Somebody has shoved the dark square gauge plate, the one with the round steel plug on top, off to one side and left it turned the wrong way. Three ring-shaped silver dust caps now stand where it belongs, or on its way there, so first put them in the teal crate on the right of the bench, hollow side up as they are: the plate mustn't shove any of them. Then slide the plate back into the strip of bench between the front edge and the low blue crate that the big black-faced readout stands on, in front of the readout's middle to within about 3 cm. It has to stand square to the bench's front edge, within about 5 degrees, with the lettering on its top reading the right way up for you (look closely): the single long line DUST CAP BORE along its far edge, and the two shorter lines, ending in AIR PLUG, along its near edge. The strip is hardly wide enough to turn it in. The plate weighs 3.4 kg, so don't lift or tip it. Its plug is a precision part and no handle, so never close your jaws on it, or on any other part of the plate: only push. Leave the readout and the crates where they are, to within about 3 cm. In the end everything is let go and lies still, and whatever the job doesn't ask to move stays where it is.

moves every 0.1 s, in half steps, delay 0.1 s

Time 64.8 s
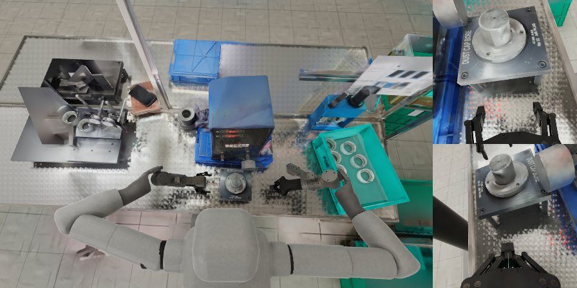C569 R560759296415553498516528595000e634689228 L490768303577563504495512401073e382687257

R500500500500502500540
R500500500500502500540
R500500500500500500540
R500500500500500500540
R500500500500500500531
R500500502500500500518
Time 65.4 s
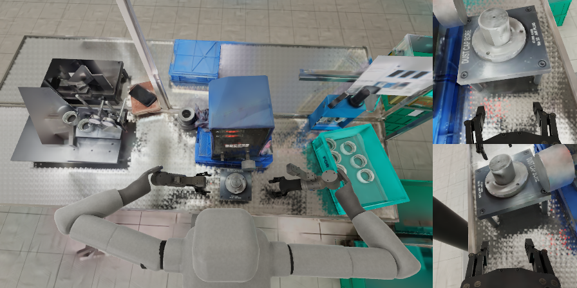C569 R560759296415553499516528595067e634689228 L490768303577564504495512401073e382687257

R500500502500500500505
hold
hold
hold
hold
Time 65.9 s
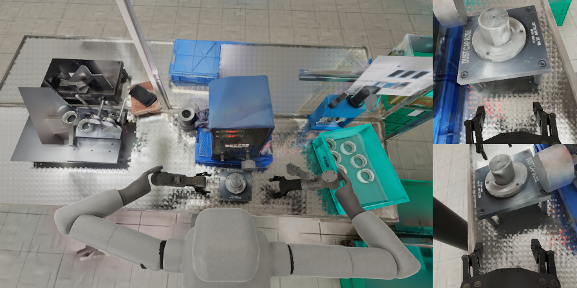C569 R560760296415553499516528595071e634689228 L490768303577564504495512401073e382687257

hold
hold
hold
hold
hold
